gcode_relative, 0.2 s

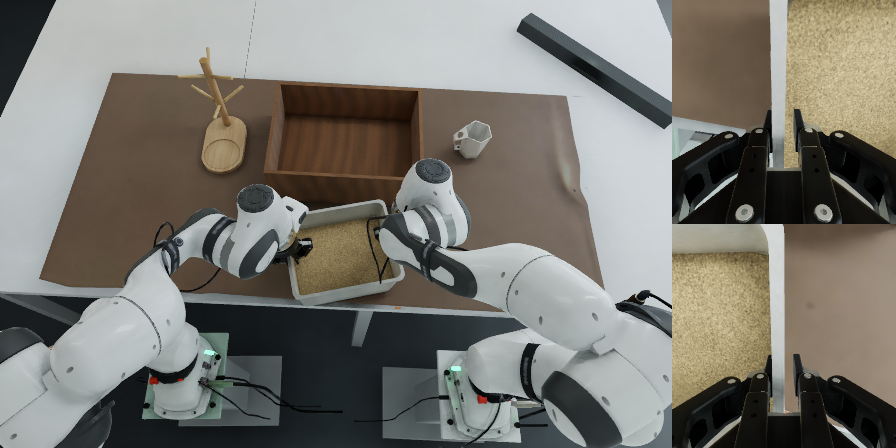R 295 -142 93, -3 12 -99, 25 -96 -12, 21. L 230 116 91, 2 -12 -99, 27 -96 12, 20. Camera -163 -15 1139, 43 2 -90, 6 -100 1

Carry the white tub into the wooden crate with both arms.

T1 G91 G1 X-0.1 Y-0.3 Z0.2 A0.0 B0.0 C0.0 S13.5
T2 G91 G1 X0.0 Y0.5 Z0.3 A-0.2 B0.0 C0.0 S13.3
